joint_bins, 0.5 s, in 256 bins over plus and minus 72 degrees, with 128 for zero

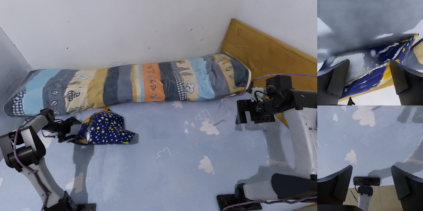R joints -10 83 107 -85 -6 -9, 274 -435 297, 50 2 -87, 1 -100 -2, 87. L joints 25 125 95 -52 26 -74, 439 493 41, 31 -33 -89, 95 18 26, 87. Camera -80 -4 812, 68 -4 -73, -5 -100 0

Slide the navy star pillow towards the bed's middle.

128 128 128 128 128 128 255 113 126 123 134 127 121 255
